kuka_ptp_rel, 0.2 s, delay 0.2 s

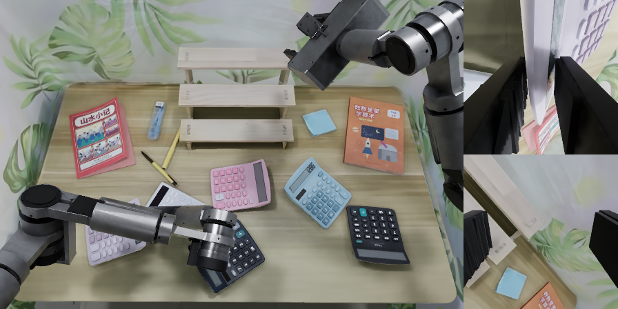R joints -21 87 83 -95 2 98 -19, 602 -75 327, 75 15 -64, 56 -64 52, 72. L joints 18 84 -8 -88 -52 125 72, 343 284 43, 23 66 -72, -22 75 62, 19. Camera 118 81 779, 46 -2 -89, -2 -100 1

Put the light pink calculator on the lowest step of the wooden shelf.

L: PTP_REL {A1 -2.45, A2 0.16, A3 -1.70, A4 -1.59, A5 -1.81, A6 2.58, A7 1.18}
L: GRIP(0.0)
